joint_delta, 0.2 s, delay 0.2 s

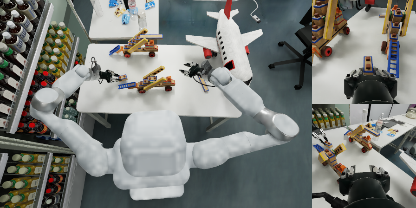R joints 38 11 -77 109 74 -28 -16, 546 -222 214, 58 52 -62, 71 -70 7, 47. L joints -40 -45 112 -69 -75 -9 46, 583 204 50, 17 -67 -72, -97 -25 1, 31. Camera -27 -25 1216, 32 -1 -95, -6 -100 -1

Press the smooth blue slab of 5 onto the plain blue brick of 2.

R526542488394393488314501 L415521482440537576545469
